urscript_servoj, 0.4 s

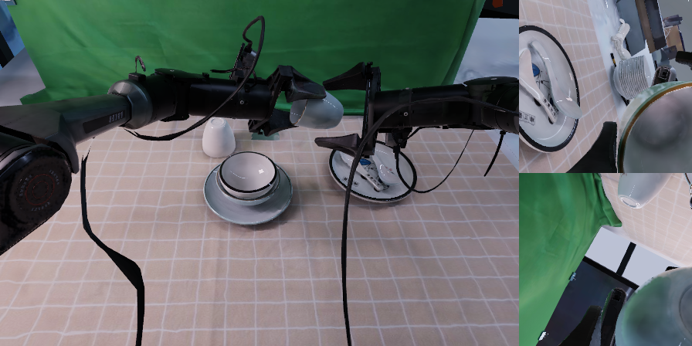R joints 1 114 -81 76 54 40, 457 -91 194, 34 87 -37, -87 15 -47, 98. L joints -21 123 -96 -88 51 37, 464 -53 203, 26 -94 -24, -24 -30 92, 70. Camera 14 31 518, 68 -2 -73, 1 -100 3
servoj([0.0142, 1.9843, -1.4102, 1.3259, 0.9420, 0.7066]) # right
rq_move(1) # right
servoj([-0.3658, 2.1488, -1.6810, -1.5425, 0.8973, 0.6383]) # left
rq_move(73) # left

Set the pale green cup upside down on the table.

servoj([0.0421, 2.0021, -1.4406, 1.3342, 0.9191, 0.7206]) # right
rq_move(10) # right
rq_move(177) # left
